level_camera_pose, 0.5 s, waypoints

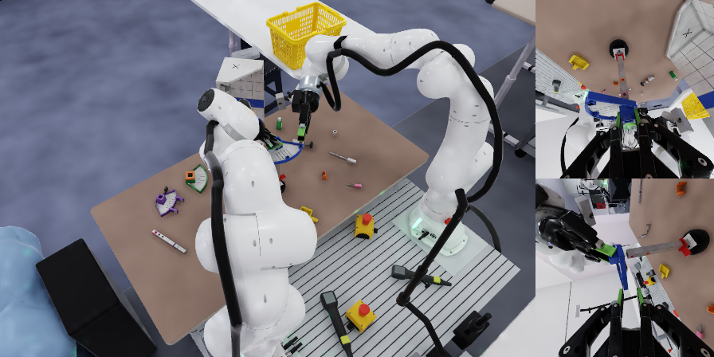R 115 940 950, -22 28 -93, 11 96 26, 31. L 25 919 899, 55 77 32, -51 0 86, 29. Camera 1171, 0 78 63, 100 0 0
R529735487478528407511596526031 L506730475555577532449500586029

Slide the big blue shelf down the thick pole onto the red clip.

L506733475555577532452498588000
